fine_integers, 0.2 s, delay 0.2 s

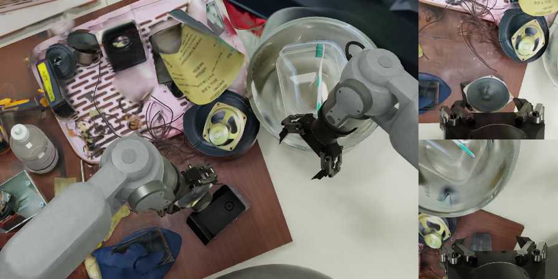R 362 -252 163, -6 31 -95, -94 -34 -5, 88. L 369 -53 146, -7 -30 -95, 21 -94 28, 84. Camera 146 8 1365, 25 -10 -96, -36 -93 0
36194,-25197,16337,-23821,16597,3369,8800,36909,-5255,14595,28274,2809,-1413,8411

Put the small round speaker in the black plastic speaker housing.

36216,-25224,16354,-23821,16581,3381,8796,33998,-5969,14354,27753,3994,-3583,6000
